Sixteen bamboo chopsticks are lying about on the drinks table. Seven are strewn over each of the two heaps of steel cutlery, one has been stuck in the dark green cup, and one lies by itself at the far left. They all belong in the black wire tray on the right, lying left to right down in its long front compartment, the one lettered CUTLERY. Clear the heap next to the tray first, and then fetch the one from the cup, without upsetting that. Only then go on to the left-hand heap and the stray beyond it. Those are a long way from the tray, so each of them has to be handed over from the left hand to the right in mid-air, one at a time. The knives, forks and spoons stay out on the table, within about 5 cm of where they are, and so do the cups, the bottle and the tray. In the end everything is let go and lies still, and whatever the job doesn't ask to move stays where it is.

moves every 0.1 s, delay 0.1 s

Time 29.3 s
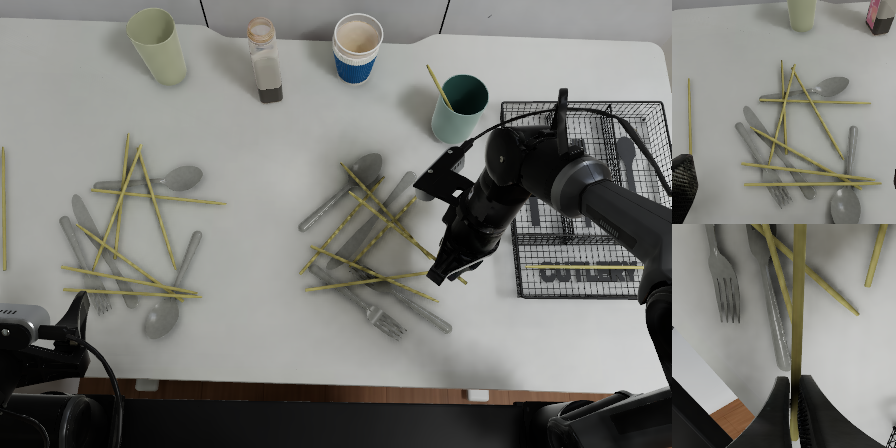C570 R544689300484595474567530568004 L426648286502554584600502497100

R516503502499526496498
R516503502500527496498
R516503502500527496498
R516503502500527496498
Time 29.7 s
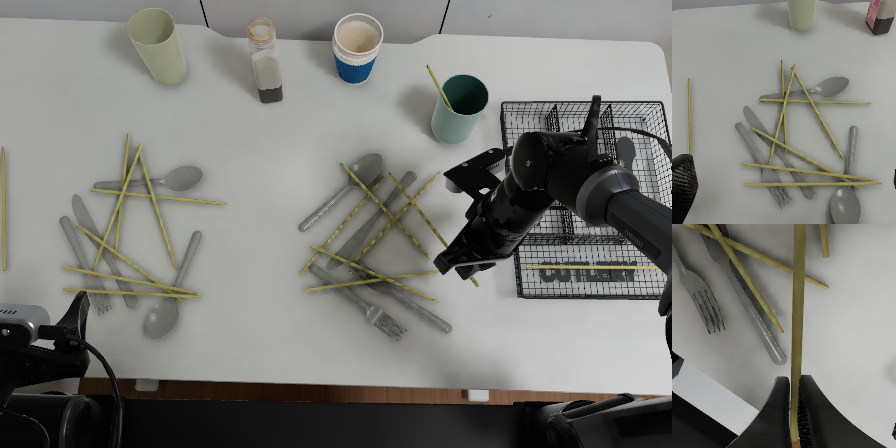C570 R549689301482596478584527546004 L426648286502554584600502497100

R516504502499526496498
R516504502499526496498
R516504501499526496498
R517503501500527495498
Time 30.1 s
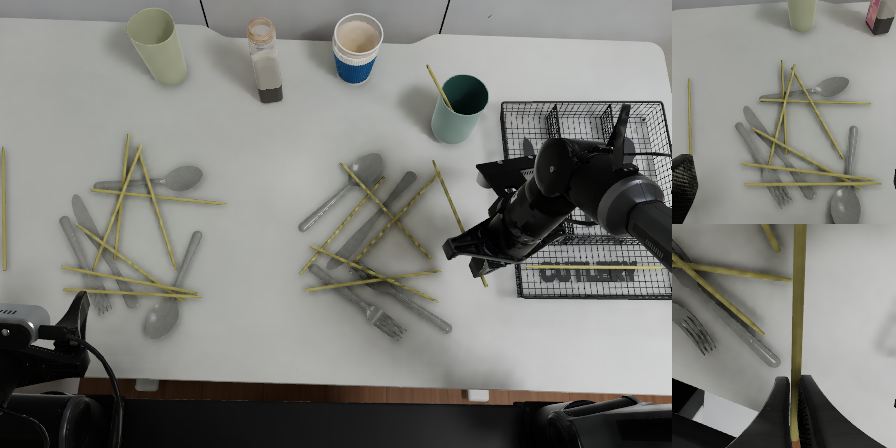C570 R554689301480597483595523520004 L426648286502554584600502497100

R517503501500526495498
R518504502500526495498
R517504502500526496498
R517504502500526496498
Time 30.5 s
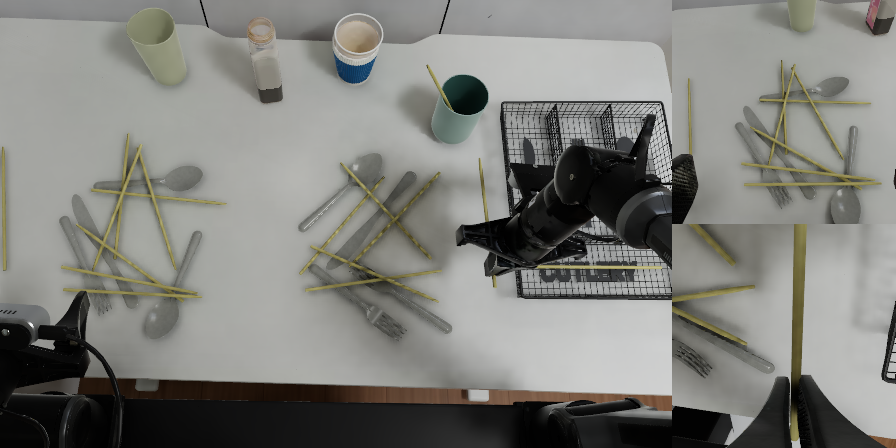C570 R559689301481597487598518492004 L426648286502554584600502497100

R517504502500527495498
R518504501499526495498
R518504501499526495498
R518504501500526496498
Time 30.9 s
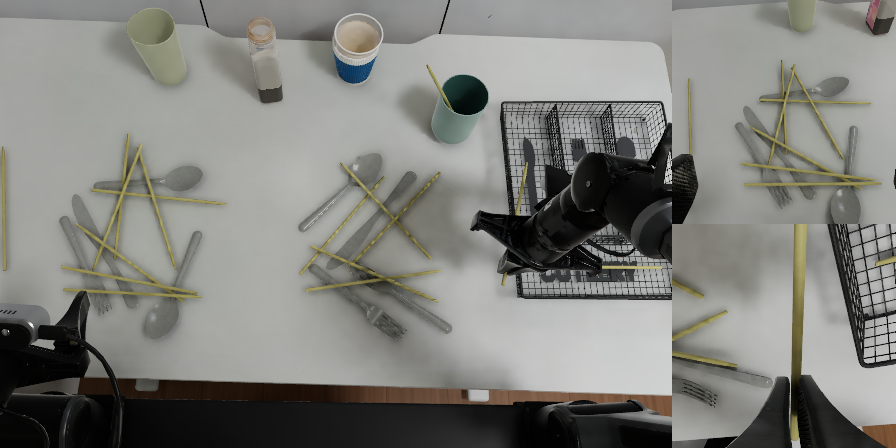C570 R563689301484598491593512465004 L426648286502554584600502497100

R518504501500526496498
R518505501500526495498
R517505501500526495498
R517505501500527495498
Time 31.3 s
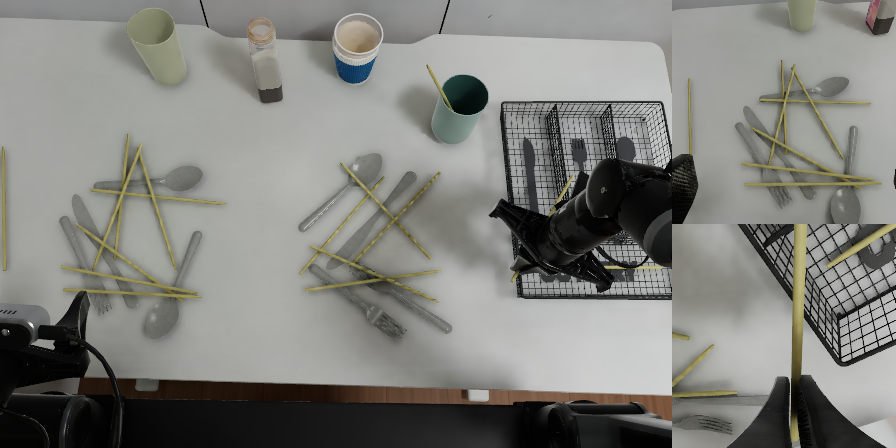C570 R568689301487599494580508440004 L426648286502554584600502497100

R518506501500527496498
R518506501499526496498
R518506501499526495498
R517507500499526495498
